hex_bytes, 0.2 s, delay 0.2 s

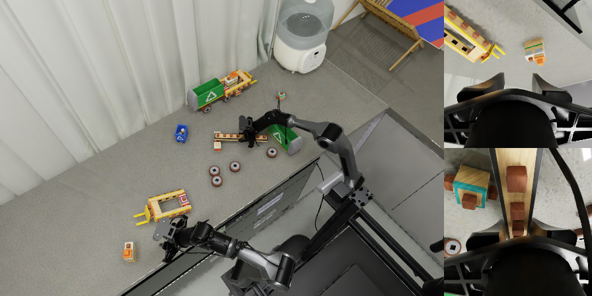R 95 1251 832, -58 82 -1, 0 -1 -100, 31. L -195 1097 301, -63 75 22, -33 0 -94, 41. Camera 1302, 0 85 52, 100 0 0

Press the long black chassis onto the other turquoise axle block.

7A06FE6078907CC8F1FFF80080080080080080083E
